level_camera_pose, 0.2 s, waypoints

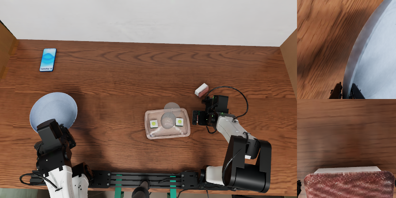R 288 891 284, 0 94 35, 100 2 -6, 94. L -346 771 182, -34 78 52, -42 -62 66, 5. Camera 919, 1 92 40, 100 -1 0
R572723321500594535600502494094 L414693296466578552458438566005

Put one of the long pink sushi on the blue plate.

R573724321502594533600500494095 L424689297478578559474438574000
